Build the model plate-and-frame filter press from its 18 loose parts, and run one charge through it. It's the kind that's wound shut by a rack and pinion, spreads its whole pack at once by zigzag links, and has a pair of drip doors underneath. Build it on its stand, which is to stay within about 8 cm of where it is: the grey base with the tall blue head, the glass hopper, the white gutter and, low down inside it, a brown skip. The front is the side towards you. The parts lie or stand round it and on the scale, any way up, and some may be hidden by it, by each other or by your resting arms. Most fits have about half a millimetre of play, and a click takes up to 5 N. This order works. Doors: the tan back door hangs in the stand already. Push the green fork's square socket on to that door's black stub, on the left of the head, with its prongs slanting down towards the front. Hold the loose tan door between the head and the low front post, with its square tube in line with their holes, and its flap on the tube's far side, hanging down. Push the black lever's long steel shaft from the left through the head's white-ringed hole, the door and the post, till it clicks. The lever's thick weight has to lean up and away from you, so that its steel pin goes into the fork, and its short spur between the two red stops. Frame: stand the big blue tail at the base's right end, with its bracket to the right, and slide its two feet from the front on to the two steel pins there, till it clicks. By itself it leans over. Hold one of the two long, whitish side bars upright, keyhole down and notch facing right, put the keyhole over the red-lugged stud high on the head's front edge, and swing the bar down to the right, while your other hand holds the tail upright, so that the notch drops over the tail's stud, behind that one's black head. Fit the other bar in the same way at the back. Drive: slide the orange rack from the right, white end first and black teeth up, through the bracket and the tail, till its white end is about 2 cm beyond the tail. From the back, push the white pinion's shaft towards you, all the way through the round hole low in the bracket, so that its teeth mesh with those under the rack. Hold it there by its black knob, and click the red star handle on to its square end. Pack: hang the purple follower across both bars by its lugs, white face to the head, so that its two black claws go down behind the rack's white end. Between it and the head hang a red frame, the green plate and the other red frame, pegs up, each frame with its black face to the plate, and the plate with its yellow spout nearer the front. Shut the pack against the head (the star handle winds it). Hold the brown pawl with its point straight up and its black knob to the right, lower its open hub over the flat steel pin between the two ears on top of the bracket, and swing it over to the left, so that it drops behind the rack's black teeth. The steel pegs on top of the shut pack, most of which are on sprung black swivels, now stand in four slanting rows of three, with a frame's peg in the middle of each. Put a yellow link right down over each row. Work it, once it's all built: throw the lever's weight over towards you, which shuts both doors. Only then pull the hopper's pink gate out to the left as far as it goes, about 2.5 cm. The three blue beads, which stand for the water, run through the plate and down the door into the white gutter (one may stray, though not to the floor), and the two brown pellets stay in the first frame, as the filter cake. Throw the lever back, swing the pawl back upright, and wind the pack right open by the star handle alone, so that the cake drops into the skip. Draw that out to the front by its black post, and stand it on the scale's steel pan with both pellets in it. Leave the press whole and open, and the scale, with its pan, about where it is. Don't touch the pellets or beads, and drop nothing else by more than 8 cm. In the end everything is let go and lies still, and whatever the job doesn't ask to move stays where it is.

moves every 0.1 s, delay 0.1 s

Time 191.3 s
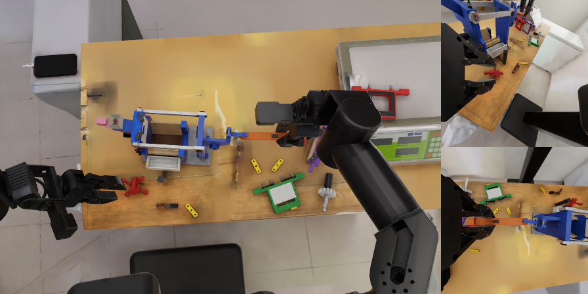C578 R541745311480598499496500600020e573653232 L435757276561579504435553445037e332690220

L503507500
L503504499
L502502500
hold
hold
